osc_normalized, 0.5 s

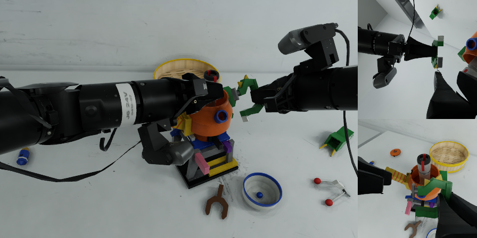R 373 -128 251, 63 55 -55, 60 -79 -10, 14. L 337 -32 275, 48 -84 -23, 55 50 -67, 29. Camera 14 19 515, 74 -1 -67, 0 -100 1

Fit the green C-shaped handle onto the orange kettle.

[0.001, -0.001, 0.002, 0.005, 0.002, -0.005, 1.00, 0.000, 0.000, 0.000, 0.000, 0.000, 0.000, 0.44]
